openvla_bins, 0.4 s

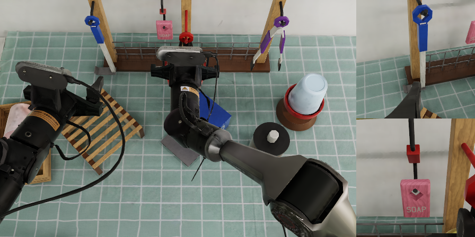R 17 -156 816, 3 -79 61, 100 3 -1, 13. L -187 -76 709, 24 -62 75, 97 23 -12, 74. Camera 862, -2 -41 -91

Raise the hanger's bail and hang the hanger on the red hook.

129 128 127 129 128 129 0 128 128 128 128 128 128 189
